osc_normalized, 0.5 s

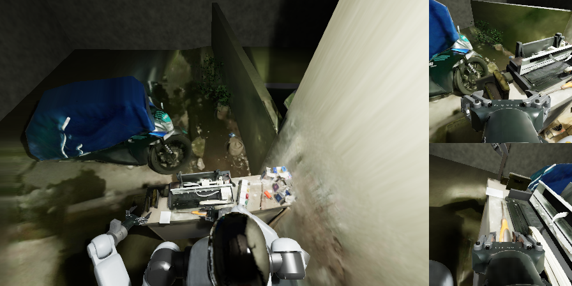R 304 123 19, 21 81 -55, 96 -7 27, 39. L 305 456 135, 76 -32 -57, -38 -92 1, 102. Camera -46 65 1226, 62 -4 -79, -3 -100 3

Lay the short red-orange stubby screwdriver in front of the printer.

[0.015, -0.027, 0.223, -0.039, 0.067, 0.070, 0.22, 0.000, 0.000, 0.000, 0.000, 0.000, 0.000, -1.00]
